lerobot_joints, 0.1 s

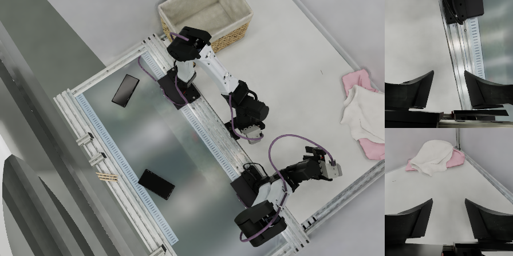R joints 1 48 1 35 18 15, 274 -343 91, 92 -32 -21, -36 -92 -16, 80. L joints -72 88 53 -18 22 23, 68 -52 83, -20 -63 -75, -97 23 6, 80. Camera -190 -40 1043, 9 13 -99, 81 -58 0
{"right_j1.pos": 1.2, "right_j2.pos": 48.3, "right_j3.pos": 1.0, "right_j4.pos": 34.7, "right_j5.pos": 18.4, "right_j6.pos": 15.2, "right_grip.pos": 100, "left_j1.pos": -71.6, "left_j2.pos": 88.4, "left_j3.pos": 52.9, "left_j4.pos": -18.5, "left_j5.pos": 22.0, "left_j6.pos": 22.9, "left_grip.pos": 100}

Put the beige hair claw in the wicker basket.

{"right_j1.pos": 1.2, "right_j2.pos": 48.3, "right_j3.pos": 1.0, "right_j4.pos": 34.7, "right_j5.pos": 18.4, "right_j6.pos": 15.2, "right_grip.pos": 100, "left_j1.pos": -76.5, "left_j2.pos": 91.6, "left_j3.pos": 57.8, "left_j4.pos": -24.8, "left_j5.pos": 26.9, "left_j6.pos": 26.0, "left_grip.pos": 100}
